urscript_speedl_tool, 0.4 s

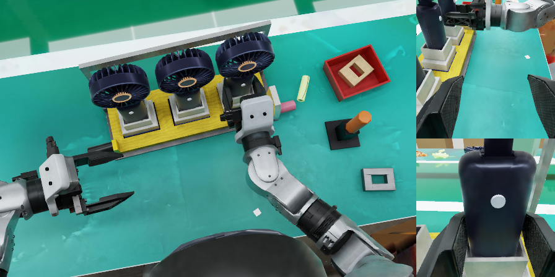R 53 643 269, -22 8 97, 98 1 22, 42. L -132 597 95, 91 30 29, 33 -9 -94, 58. Camera 731, 0 97 25, 100 0 0

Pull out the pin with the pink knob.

speedl(in_tool([0.022, 0.002, -0.103, 0.18, -0.07, -0.14]), a=5) # right
rq_move(55) # right
speedl(in_tool([-0.116, -0.127, -0.054, 0.36, -1.10, 0.62]), a=5) # left
rq_move(106) # left
